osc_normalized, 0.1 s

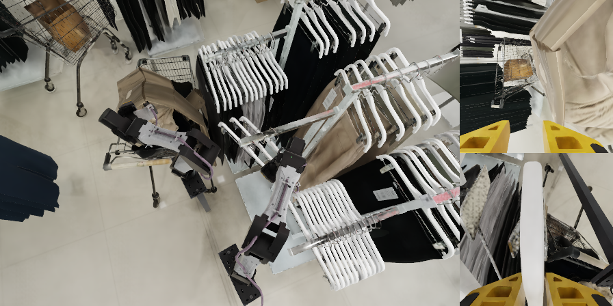R 282 51 1182, -10 32 -94, -98 -22 3, 13. L -78 522 1249, 23 85 -48, 5 -50 -86, 23. Camera 11 -132 2122, 17 32 -93, 88 -48 0

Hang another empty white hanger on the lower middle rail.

[0.000, 0.000, 0.000, 0.000, 0.000, 0.000, 0.43, 0.000, 0.000, 0.000, 0.000, 0.000, 0.000, 0.50]
